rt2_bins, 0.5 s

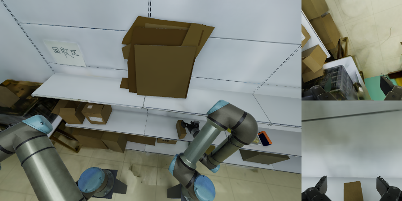R 519 -332 240, 85 15 -50, 8 -98 -16, 87. L 97 667 632, 20 43 -88, -92 40 -2, 87. Camera -56 1 1184, 65 2 -76, 7 -100 3

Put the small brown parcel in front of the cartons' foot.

0 122 127 110 118 156 129 1 128 128 128 128 128 128 1
